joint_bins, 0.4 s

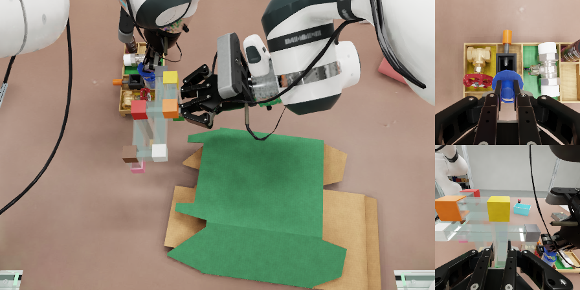R joints 53 21 -5 -120 116 135 -142, 382 80 205, -1 93 -37, 100 2 1, 24. L joints -44 43 5 -80 14 107 -137, 543 156 113, -2 39 -92, 100 2 -1, 17. Camera 20 -6 834, 40 -1 -92, -1 -100 1

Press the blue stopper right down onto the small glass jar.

128 128 128 128 128 128 128 0 128 129 128 127 128 131 128 0
